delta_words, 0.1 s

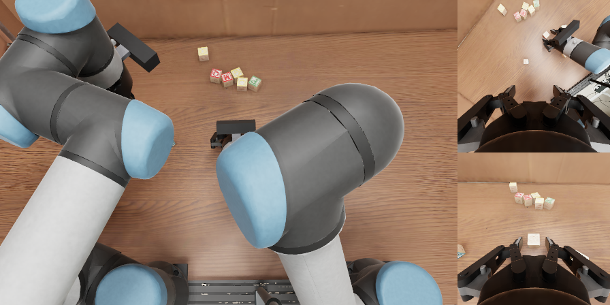R -16 874 393, -1 71 71, 100 0 2, 53. L -213 585 299, 0 100 0, 74 0 -67, 85. Camera 916, -4 93 35, 100 4 0

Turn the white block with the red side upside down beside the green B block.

R left 1 down 4 away 1 tipaway 0 close 1 L right 0
